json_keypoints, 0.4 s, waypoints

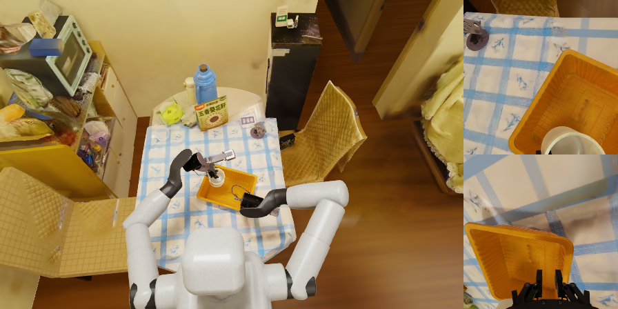R 401 -106 123, 36 8 -93, -88 37 -31, 17. L 564 19 175, 31 -33 -89, -94 -22 -24, 6. Camera -94 -47 1373, 53 -2 -85, -7 -100 -3
{"right": {"points": [357.1, -115.5, 234.7, 416.9, -112.9, 129.0, 384.3, -99.1, 117.5]}, "left": {"points": [526.6, 58.0, 282.6, 551.4, 15.8, 172.3, 575.9, 21.5, 178.6]}}

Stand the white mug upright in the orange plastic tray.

{"right": {"points": [357.0, -115.6, 234.7, 417.4, -113.2, 129.2, 383.7, -98.9, 117.3]}, "left": {"points": [549.0, 25.7, 218.1, 553.5, -22.4, 107.8, 572.5, -16.1, 107.6]}}
